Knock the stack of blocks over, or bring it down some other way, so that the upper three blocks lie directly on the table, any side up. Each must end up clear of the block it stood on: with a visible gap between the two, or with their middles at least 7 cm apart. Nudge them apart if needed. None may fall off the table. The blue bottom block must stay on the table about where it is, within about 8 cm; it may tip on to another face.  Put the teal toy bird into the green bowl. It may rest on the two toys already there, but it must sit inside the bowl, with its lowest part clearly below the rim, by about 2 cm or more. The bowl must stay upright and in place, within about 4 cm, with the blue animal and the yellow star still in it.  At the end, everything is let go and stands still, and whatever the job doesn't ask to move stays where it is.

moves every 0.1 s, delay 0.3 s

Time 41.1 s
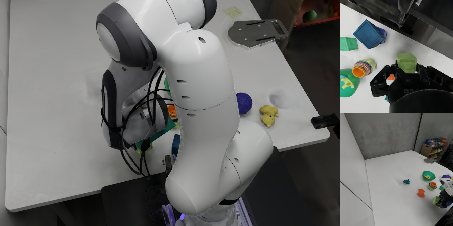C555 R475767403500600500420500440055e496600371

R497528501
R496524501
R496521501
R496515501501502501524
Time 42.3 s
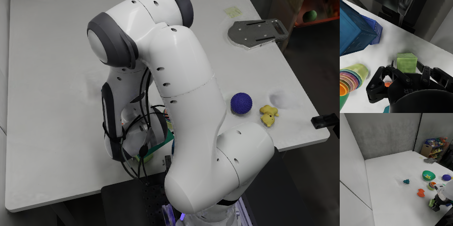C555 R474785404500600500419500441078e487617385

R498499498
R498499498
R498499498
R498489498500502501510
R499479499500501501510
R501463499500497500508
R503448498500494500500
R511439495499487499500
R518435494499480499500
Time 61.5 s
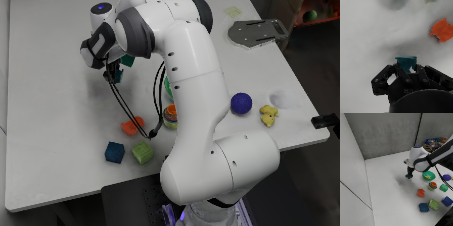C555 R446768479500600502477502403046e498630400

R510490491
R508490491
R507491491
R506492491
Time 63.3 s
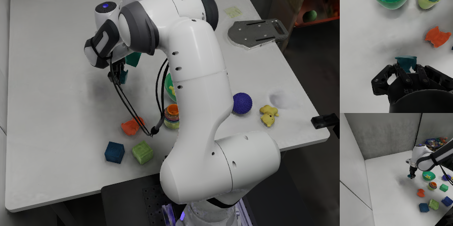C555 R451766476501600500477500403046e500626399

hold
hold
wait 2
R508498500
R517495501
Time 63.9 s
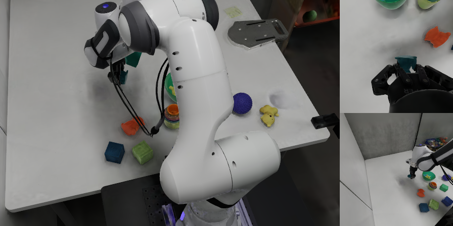C555 R451766475500600500477500403046e500626399

R531493501
R542492501
R544492500
R546493498
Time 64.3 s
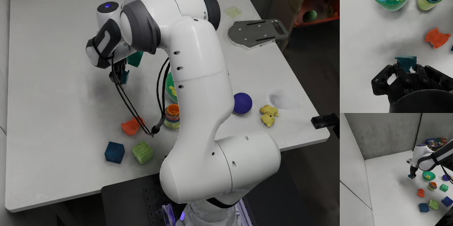C555 R452766476500600500477500403046e501625399

R545493497
R545493497
R545493497
R546492498
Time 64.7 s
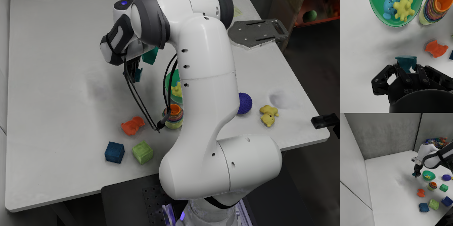C555 R465764477500600500477500403046e507622398

R546492498
R546492499
R546492499
R545493500
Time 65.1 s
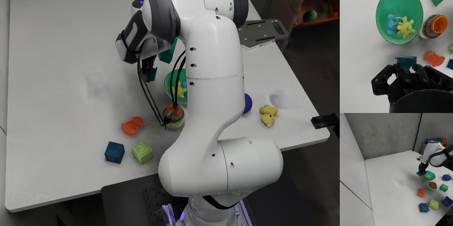C555 R481762477500600500477500403046e514618397

R545493500
R545493500
R544493501
R541493501
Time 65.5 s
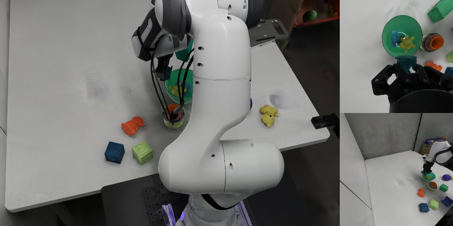C555 R496761477500600500477500403045e521615396

R536493501
R529494501
R522495501
R517496502
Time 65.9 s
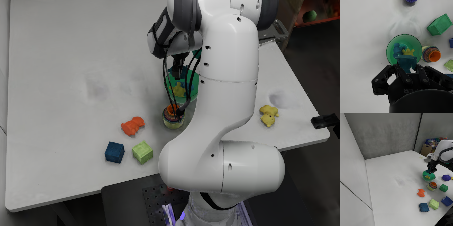C555 R509759477500600500477500403045e526613395

R512497502
R508501502
R506504502
R505506502
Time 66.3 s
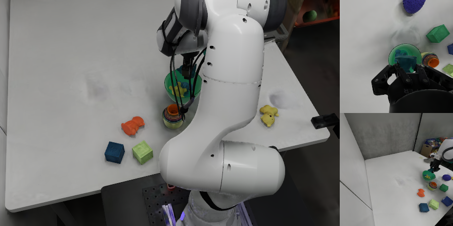C555 R518758476500600500477500403045e530612394

R505508503
R505510504
R505510505
R503510505
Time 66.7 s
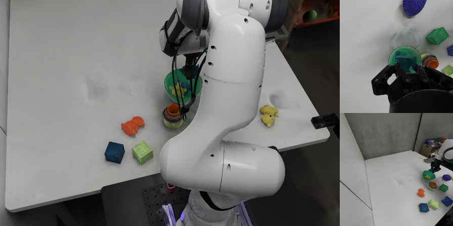C555 R520758476500600500477500403045e531611393

R502508506
R502507506
R502506506
R502506506
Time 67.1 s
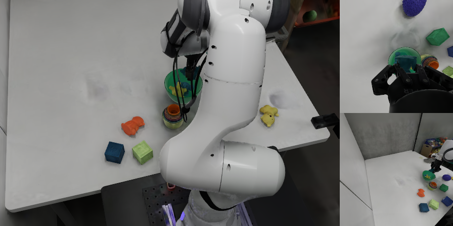C555 R521759475500600500477499403045e532612394

R502506506
R501506506
R500504506
R499502506
R499501506
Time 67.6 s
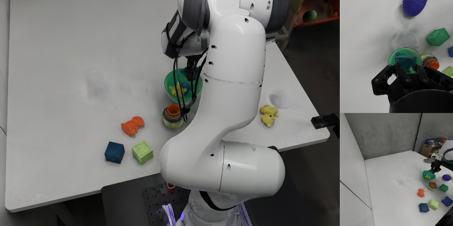C555 R521760475500600500477500403045e532612394

R499500505
R499500505
R499500505
R499500505
R499501505
R499501504
R499501504
R499501503
R499500503
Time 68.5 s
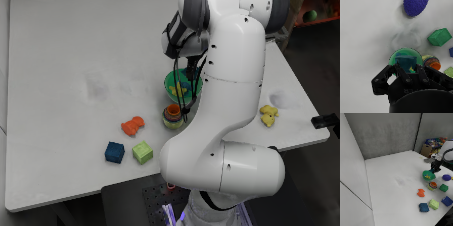C555 R521761476500600500477500403045e532613395

R499500502
R499500502
R499500502
R499500502
R499500502
R499500502
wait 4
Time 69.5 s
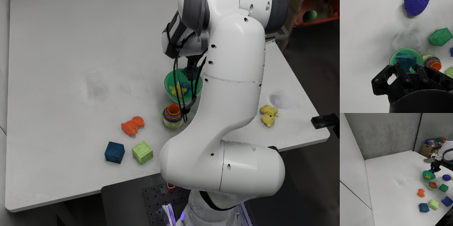C555 R521761477499600500477500403045e532613395

hold
hold
R499508499
R498516500
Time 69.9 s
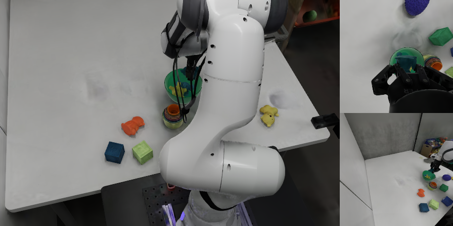C555 R521761477500600500477500403045e531614395

R497525500
R497530502
R498528504
R499523505
R500519505
R500516505
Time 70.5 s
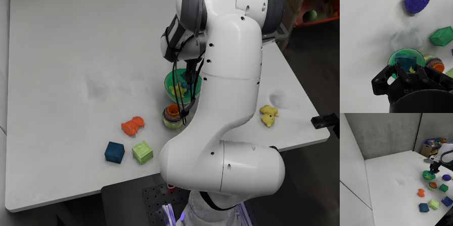C555 R521766476500600498478498403045e531616397

R500514505
R499514505
R499510505502500500518
R499507505502500500518
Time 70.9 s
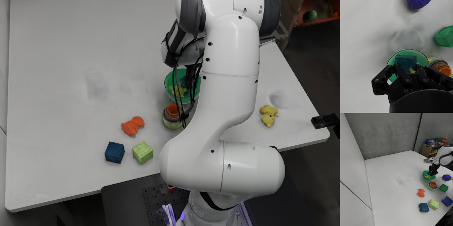C555 R521773476500600498477498403045e531621401

R499504504502500500518
R499502503502500500511
R499502502
R499501502
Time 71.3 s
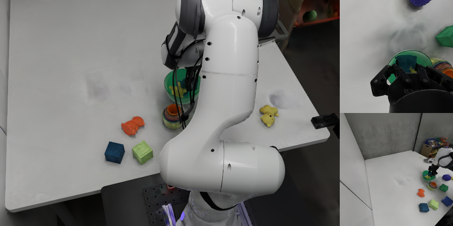C555 R521776476499600498477498403056e531623402

R499501503
R499501503
R499501502
R499501502
